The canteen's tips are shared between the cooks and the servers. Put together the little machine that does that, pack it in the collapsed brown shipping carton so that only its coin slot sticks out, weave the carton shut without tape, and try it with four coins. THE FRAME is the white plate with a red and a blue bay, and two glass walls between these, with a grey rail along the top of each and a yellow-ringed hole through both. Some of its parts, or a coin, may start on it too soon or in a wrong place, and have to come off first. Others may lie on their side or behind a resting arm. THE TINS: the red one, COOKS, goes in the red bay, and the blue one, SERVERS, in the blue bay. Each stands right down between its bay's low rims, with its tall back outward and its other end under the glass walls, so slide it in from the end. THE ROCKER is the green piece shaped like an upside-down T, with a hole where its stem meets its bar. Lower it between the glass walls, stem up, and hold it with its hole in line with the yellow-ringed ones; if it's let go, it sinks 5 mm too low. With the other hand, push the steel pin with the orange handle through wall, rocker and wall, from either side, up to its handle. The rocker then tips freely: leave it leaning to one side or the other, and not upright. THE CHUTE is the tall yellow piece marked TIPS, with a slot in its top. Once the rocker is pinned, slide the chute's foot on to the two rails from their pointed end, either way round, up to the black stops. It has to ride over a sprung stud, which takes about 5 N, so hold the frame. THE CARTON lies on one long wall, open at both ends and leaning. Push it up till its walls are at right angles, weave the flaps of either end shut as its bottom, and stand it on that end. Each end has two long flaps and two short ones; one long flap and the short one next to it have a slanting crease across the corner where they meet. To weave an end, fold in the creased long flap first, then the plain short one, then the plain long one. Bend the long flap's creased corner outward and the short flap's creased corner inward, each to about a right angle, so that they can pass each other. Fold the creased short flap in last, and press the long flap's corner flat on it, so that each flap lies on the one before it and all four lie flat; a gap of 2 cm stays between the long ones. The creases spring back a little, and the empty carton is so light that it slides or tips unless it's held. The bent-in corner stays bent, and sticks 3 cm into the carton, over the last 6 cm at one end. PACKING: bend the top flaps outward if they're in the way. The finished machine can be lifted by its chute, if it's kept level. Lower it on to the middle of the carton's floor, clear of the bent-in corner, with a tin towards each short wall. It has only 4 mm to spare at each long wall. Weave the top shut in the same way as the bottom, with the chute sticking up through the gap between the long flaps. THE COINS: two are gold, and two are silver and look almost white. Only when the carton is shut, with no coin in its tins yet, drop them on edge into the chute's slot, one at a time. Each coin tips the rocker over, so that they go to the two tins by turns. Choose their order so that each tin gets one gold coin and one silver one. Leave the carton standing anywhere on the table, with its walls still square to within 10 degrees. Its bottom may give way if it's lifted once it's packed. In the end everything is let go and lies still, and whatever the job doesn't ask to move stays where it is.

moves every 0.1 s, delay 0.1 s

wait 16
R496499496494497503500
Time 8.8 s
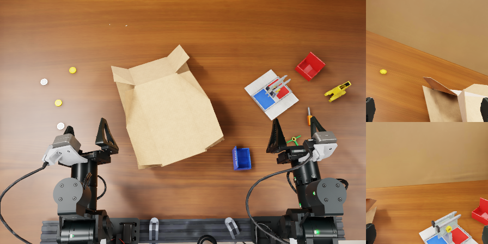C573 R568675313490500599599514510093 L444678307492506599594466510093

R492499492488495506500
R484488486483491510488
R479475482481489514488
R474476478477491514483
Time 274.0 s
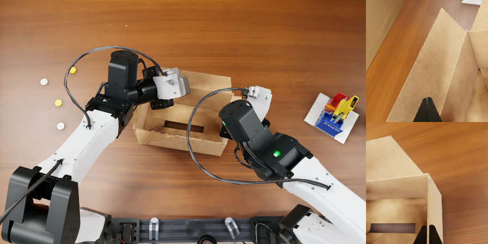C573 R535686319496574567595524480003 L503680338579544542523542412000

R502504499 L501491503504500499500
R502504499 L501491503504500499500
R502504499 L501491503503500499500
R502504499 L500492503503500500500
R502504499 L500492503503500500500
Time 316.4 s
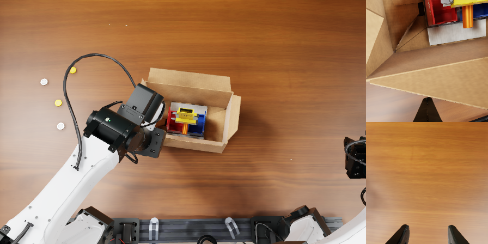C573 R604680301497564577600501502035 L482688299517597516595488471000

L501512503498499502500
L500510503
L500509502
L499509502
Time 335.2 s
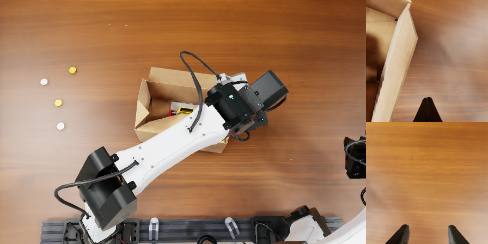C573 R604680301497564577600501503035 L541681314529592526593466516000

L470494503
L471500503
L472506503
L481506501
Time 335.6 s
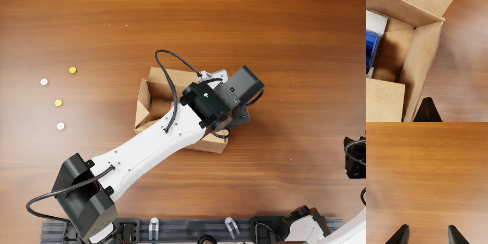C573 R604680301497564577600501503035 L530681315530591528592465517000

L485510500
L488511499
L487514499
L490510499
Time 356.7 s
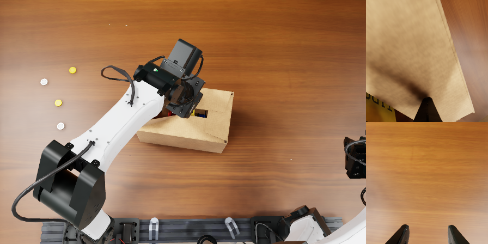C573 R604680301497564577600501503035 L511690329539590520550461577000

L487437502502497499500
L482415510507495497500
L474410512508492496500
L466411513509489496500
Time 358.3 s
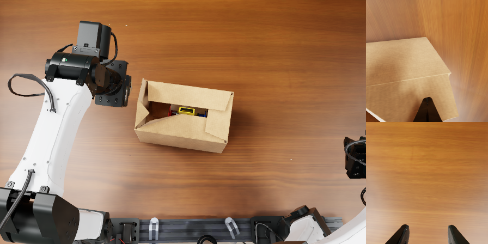C573 R604680301497564577600501503035 L468679331524593528511469594000

L508498498504497500500
L504490499504498500500
L499486501505498500500
L498485502505498499500
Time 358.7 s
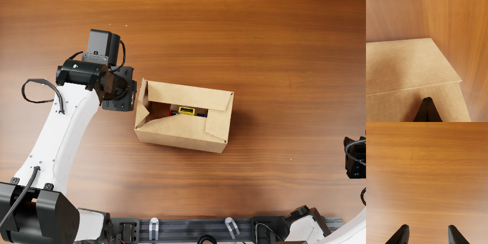C573 R604680301497564577600501503035 L470683330524593527509470595000

L498486502505499499500
L499486502505499499500
L499486502505499499500
L499486502505500499500
L499486501505500500500
L498486501505500500500
L498486501505500499500
L499486501505500499500
L499486501505500499500
L499486502505500499500
L498481502505500499500
L498476503505500499500
L498476503505500499500
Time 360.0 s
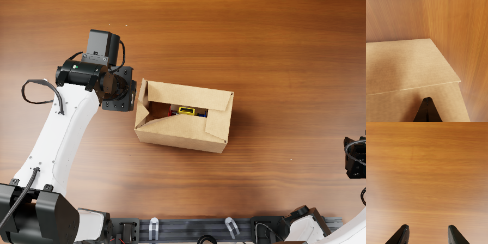C573 R604680301497564577600501503035 L470683330523593528508470595000

L499476506506500499500
L499480507507499499500
L499484506507500499500
L499487505506500499500
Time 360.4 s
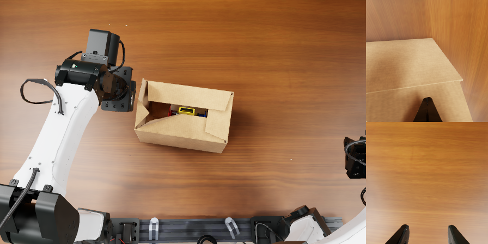C573 R604680301497564577600501503035 L470682330523593527508470595000

L499489504506500499500
L499489502505500499500
L499488501504500499500
L499487501505500499500
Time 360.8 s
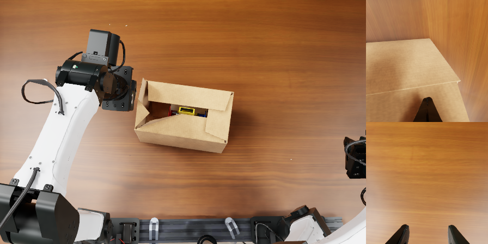C573 R604680301497564577600501503035 L470683330523593528508469595000

L499486501505500499500
L499486501505500499500
L499486502505500499500
L499486502505500499500
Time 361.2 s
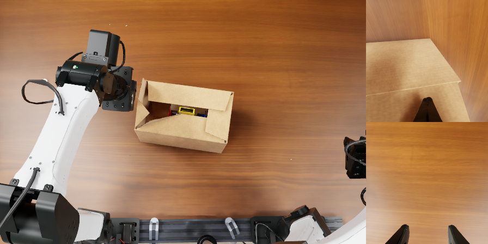C573 R604680301497564577600501503035 L470683330523593528508469595000

L499486502505500499500
L499486502505500499500
L499486502505500499500
L499488501504500499500
L499492502
L500495502
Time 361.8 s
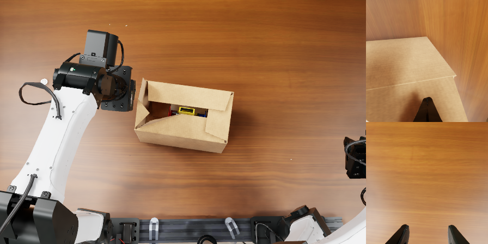C573 R604680301497564577600501503035 L470681330524592531508466594000

L500496502
L500496502
L500496502
L500496502
L500496502
L500496502
L500496502
L500497502
L500497502
L500497502
L510498499
L521498496
L528503495
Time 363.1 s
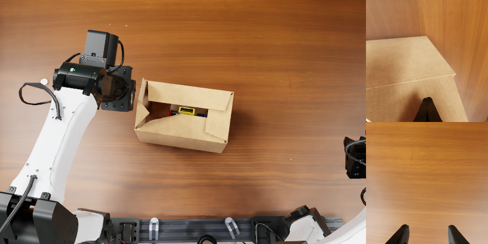C573 R604680301497564577600501503035 L471680330524592531509466593000

L529509494
L517511494498497500500
L512519491496496501500
L510523492496496501500
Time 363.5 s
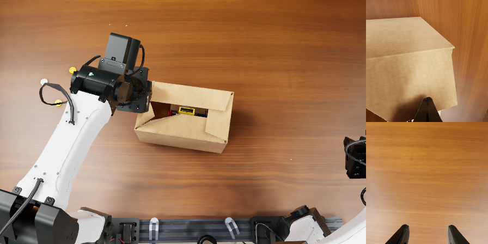C573 R604680301497564577600501503035 L480679330526590534510462592000

L511526492496497501500
L506522492496498501500
L503522492496498502500
L501523493495498502500
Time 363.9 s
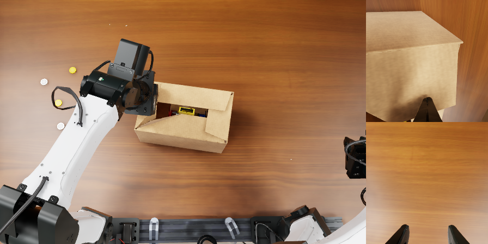C573 R604680301497564577600501503035 L483683330526590535509461592000

L501524493495498502500
L500524493495499502500
L500525492495499502500
L500526492495499502500
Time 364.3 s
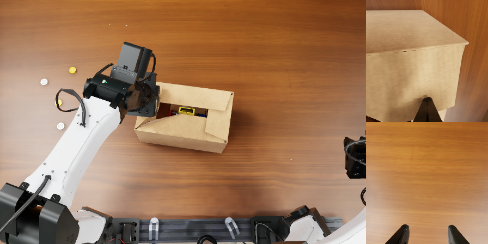C573 R604680301497564577600501503035 L484685330526590536508461592000

L500525492495499502500
L500522492495499503500
L499520492494499503500
L498519492494499503500
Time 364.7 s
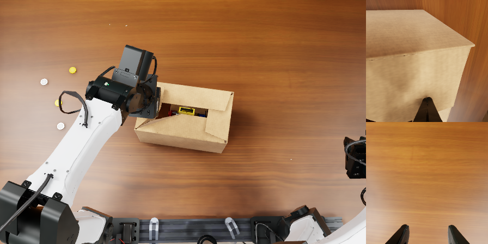C573 R604680301497564577600501503035 L484687330526589537508460591000

L499519492494499502500
L499519492494499502500
L499519492494499502500
L499519492494499502500
L499519492494499502500
L498518493495499502500
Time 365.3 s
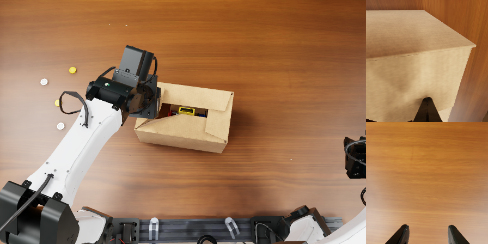C573 R604680301497564577600501503035 L484687330526589537507460592000

L499517493495500502500
L498516493495500503500
L498516493495500503500
L499516493495500502500
L499515493495500502500
L498516493495500502500
L499516493495500502500
L498516493495500502500
L498516493495500502500
L498516493495500502500
L499516493495500502500
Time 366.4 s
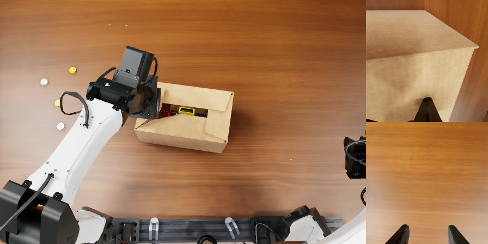C573 R604680301497564577600501503035 L484687330526590536507461592000

L498519493495500502500
L498518495496500502500
L498520495496500502500
L497521496496500502500
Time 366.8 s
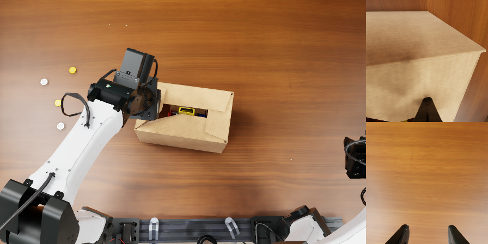C573 R604680301497564577600501503035 L484689329525590536507461592000

L497519496495500502500
L497517495495500502500
L497517495495500502500
L497517495495500502500
